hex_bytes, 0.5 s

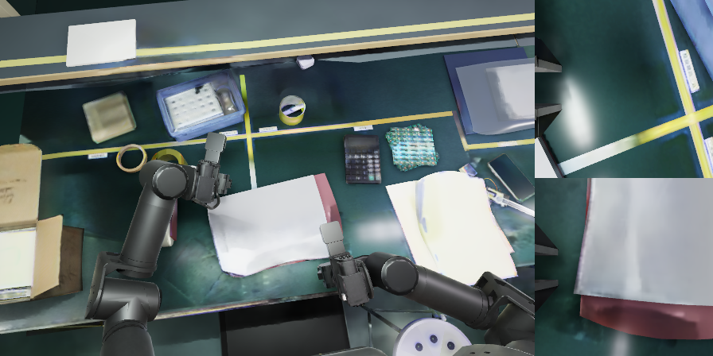R 171 903 18, -4 99 14, 97 0 25, 24. L -143 904 269, 5 96 29, 98 0 -19, 31. Camera 960, 0 95 30, 100 0 0

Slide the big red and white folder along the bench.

801803800802807807C6080180B7FB7F88017FDB6B
